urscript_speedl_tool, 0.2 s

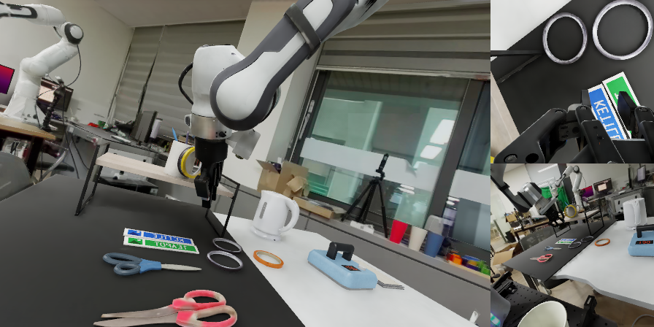R -57 114 603, 19 89 40, -8 42 -90, 34. Camera 264, 0 0 100, 95 -30 0

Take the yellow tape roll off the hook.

speedl(in_tool([-0.077, -0.056, -0.054, 0.30, -0.56, 0.31]), a=5)
rq_move(159)
